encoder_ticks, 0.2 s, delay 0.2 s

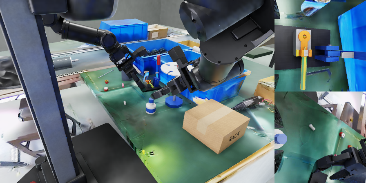R joints -13 -48 57 -80 -5 -19 49, 228 -110 102, -15 75 -64, 98 20 0, 39. L joints 14 6 -19 -93 6 42 8, 322 106 8, 51 -14 -85, -28 -96 -1, 92. Camera -246 -626 523, 51 70 -50, 81 -59 0
1896,1499,2698,1134,1993,1835,2609,39,2211,2120,1828,986,2115,2521,2134,92

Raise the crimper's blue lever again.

1896,1499,2698,1134,1993,1835,2609,40,2204,2132,1816,991,2135,2519,2144,66
